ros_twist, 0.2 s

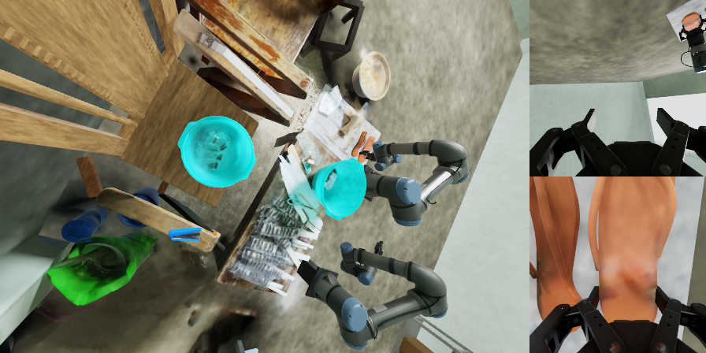R -386 -676 13, -1 -5 -100, -100 3 0, 80. L -468 -23 417, -61 -73 -31, 73 -67 15, 88. Camera 928 -11 1202, -42 -7 -91, -80 -44 40

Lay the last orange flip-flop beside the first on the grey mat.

right_twist: {linear: {x: 0.001, y: -0.004, z: 0.001}, angular: {x: 0.00, y: 0.00, z: 0.00}}
right_gripper: {position: 0.040}
left_twist: {linear: {x: 0.000, y: 0.000, z: 0.000}, angular: {x: 0.00, y: 0.00, z: 0.00}}
left_gripper: {position: 0.088}
